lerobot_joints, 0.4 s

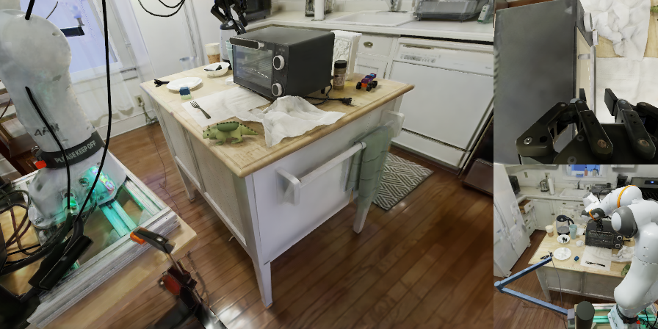R joints 20 15 -5 -104 -31 116 -45, 628 62 258, 14 -46 -88, -95 18 -25, 34. Camera -18 -644 377, 51 61 -60, 71 -70 -11
{"j1.pos": 19.9, "j2.pos": 14.6, "j3.pos": -4.6, "j4.pos": -104.4, "j5.pos": -31.0, "j6.pos": 116.0, "j7.pos": -45.4, "grip.pos": 38}

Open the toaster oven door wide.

{"j1.pos": 20.4, "j2.pos": 18.8, "j3.pos": -4.2, "j4.pos": -106.3, "j5.pos": -30.5, "j6.pos": 119.2, "j7.pos": -41.9, "grip.pos": 38}
